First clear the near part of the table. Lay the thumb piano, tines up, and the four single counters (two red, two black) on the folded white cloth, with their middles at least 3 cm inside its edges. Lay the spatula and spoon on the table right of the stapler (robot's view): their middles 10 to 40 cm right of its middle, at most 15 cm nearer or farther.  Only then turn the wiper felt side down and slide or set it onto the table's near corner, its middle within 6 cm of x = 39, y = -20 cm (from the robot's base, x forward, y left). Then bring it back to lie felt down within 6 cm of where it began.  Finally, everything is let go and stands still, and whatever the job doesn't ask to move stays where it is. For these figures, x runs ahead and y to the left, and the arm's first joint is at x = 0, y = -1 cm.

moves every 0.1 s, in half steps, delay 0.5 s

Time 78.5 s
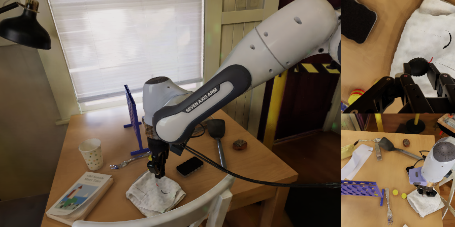C527 R483633387495600499467498406030e586517347

R488496471505480497490
R491498476505482497490
R490498484505484497490
R492496493504488499490
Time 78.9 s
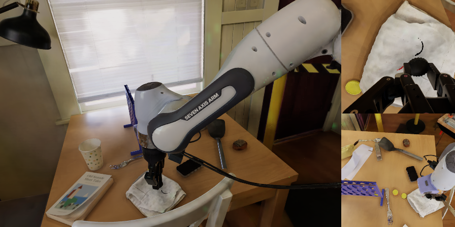C527 R481633376498600498478498403030e585517344

R492502499504490499490
R491506503504492499490
R491512503504492499490
R489516503504494501490
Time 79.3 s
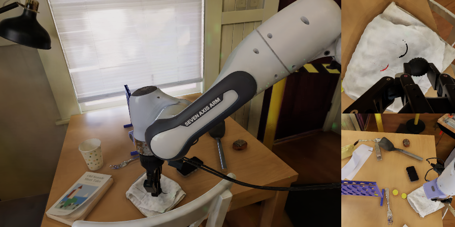C527 R480634371499600498485498401030e584517342

R486516504504494501490
R486512506506494502490
R483508507506494502490
R482504509506494502490
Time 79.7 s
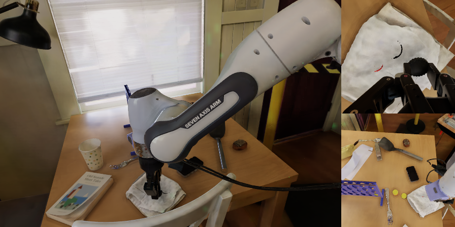C527 R481635369500600498486498401030e584517342

R482504511505494504490
R482504511505494504515
R482504511505496504515
R481504509503498503515
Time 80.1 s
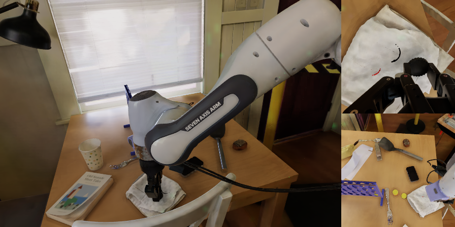C527 R481636368501600497487498401030e584517342

R483502507501500503509
R488502505
R492502504
hold
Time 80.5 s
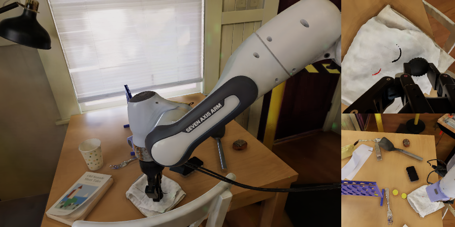C527 R481636369501600500489500401040e583518342

hold
hold
R503498497
R503498497
